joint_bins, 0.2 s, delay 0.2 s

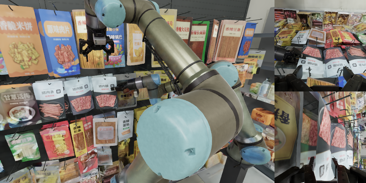R joints 130 -61 88 -193 -75 -3, 510 374 1009, 55 80 -25, -82 57 0, 40. L joints 103 -117 80 -83 -96 10, 307 485 1229, 51 1 -86, -2 100 0, 88. Camera -380 558 1317, 87 -35 -35, -38 -93 0

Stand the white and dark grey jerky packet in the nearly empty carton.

127 128 128 129 134 126 92 128 128 128 128 128 128 255
